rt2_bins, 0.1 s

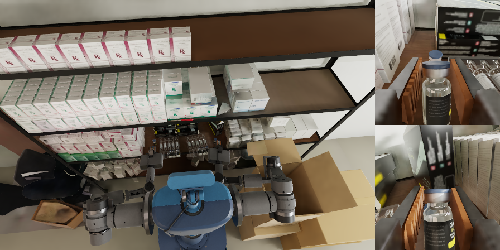R 460 -226 94, 98 -17 -8, -18 -97 -15, 20. L 460 217 88, 97 -2 -24, -2 -100 4, 20. Camera -175 25 1278, 56 -4 -83, -9 -100 -1

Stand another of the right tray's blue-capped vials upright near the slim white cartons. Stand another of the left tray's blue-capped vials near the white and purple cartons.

0 127 123 127 126 119 127 200 127 131 127 128 119 127 200
